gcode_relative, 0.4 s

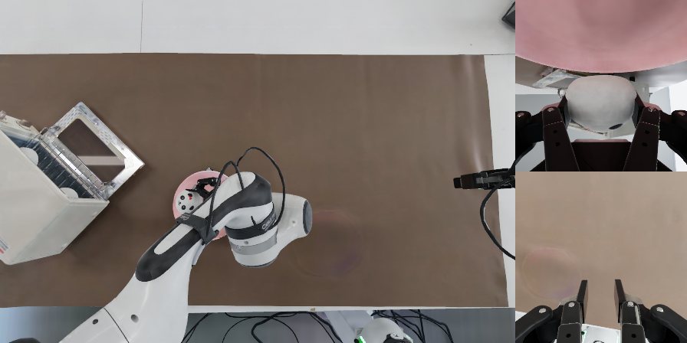R 486 -433 309, -1 15 -99, 7 -99 -15, 29. L 447 180 123, 9 84 -54, -100 10 -1, 60. Camera 448 -7 879, 11 0 -99, 0 -100 0

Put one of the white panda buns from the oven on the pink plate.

T1 G91 G1 X0.0 Y0.0 Z0.0 A0.0 B0.0 C0.0 S29.1
T2 G91 G1 X0.5 Y1.2 Z-17.9 A0.1 B0.0 C0.3 S20.2
